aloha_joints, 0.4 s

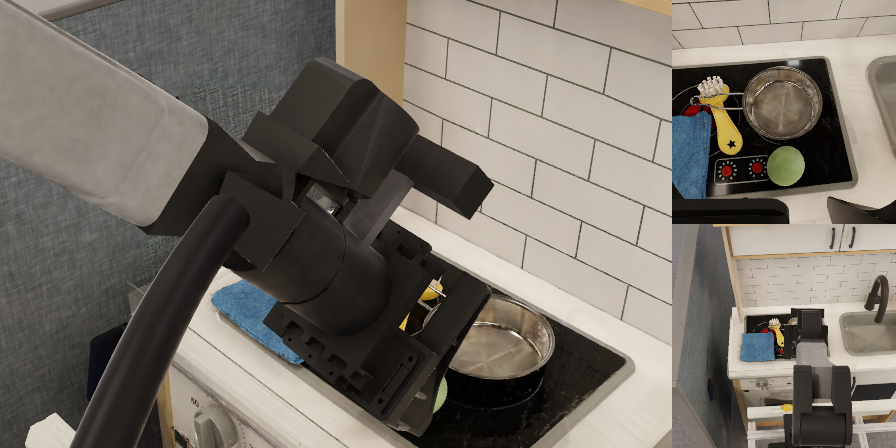R joints -4 75 32 -6 0 0, 293 -24 48, 64 -6 -76, -8 -100 0, 74. Camera -64 -347 502, 59 59 -55, 71 -70 0
[-0.078, 1.305, 0.550, -0.113, 0.008, 0.000, 1.00]

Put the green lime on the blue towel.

[-0.074, 1.498, 0.552, 0.151, 0.011, 0.004, 1.00]
